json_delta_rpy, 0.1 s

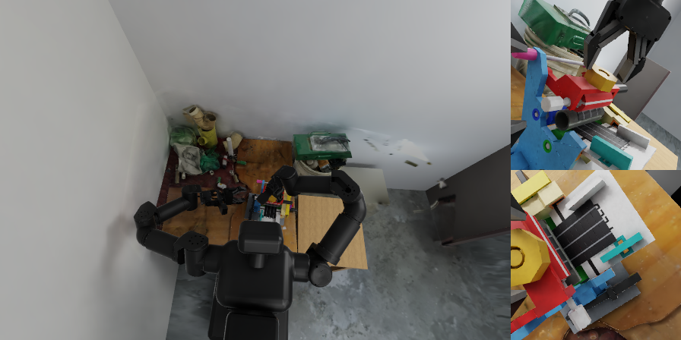R 378 -68 252, -2 0 -100, 61 79 -1, 64. L 381 96 226, 30 -91 -28, -57 6 -82, 63. Camera -85 14 1424, 47 2 -88, 9 -100 2

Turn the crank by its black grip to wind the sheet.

{"right": {"position": {"x": 0.5, "y": -11.4, "z": 4.7}, "rotation": {"roll": 1.6, "pitch": 0.6, "yaw": -1.1}, "grip": 0.61}, "left": {"grip": 0.60}}
